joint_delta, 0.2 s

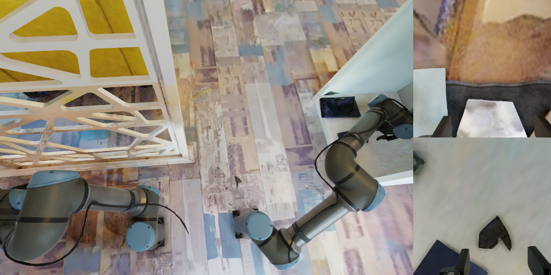R joints -144 -149 -32 -91 91 -9, 400 -1014 119, 0 0 -100, -71 -71 0, 62. L joints -6 -116 -102 -51 90 -202, 200 828 53, 0 -1 -100, -96 -27 0, 87. Camera 60 3 1210, 34 -7 -94, -9 -100 4

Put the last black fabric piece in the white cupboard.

R500500500500500500499 L500515508479500500501
